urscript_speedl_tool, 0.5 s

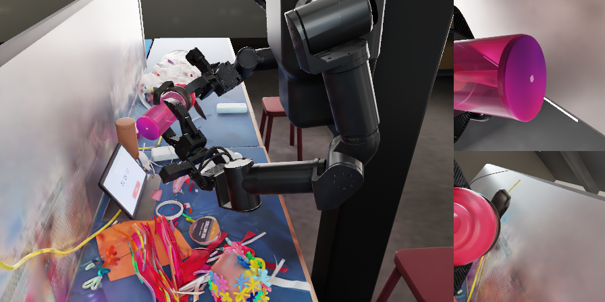R -141 430 1043, -54 0 -84, -56 74 36, 79. L -180 434 981, -60 -53 60, 43 -84 -33, 76. Camera 765, 0 50 86, 100 0 0

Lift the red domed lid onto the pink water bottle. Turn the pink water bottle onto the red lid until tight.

speedl(in_tool([0.001, 0.002, 0.000, -0.27, 0.00, 1.33]), a=5) # right
rq_move(73) # right
speedl(in_tool([0.000, 0.000, -0.001, 0.00, 0.00, 0.00]), a=5) # left
rq_move(167) # left
